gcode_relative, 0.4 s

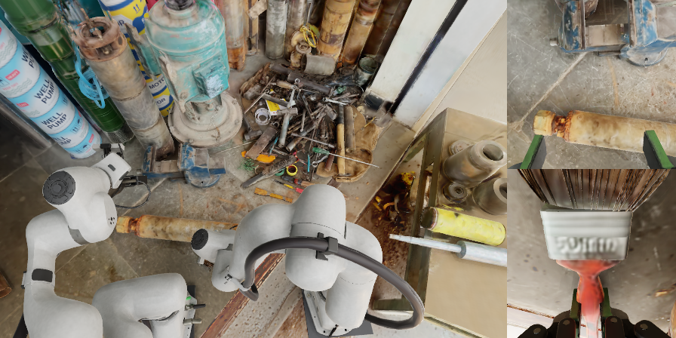R 127 41 19, -9 -30 -95, 97 -25 -1, 14. L 351 365 403, 48 0 -87, 0 -100 -1, 86. Camera -85 -25 1213, 48 -2 -88, -8 -100 -2

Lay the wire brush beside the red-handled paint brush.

T1 G91 G1 X0.0 Y-0.5 Z0.0 A-0.3 B-0.1 C-0.1 S33.0
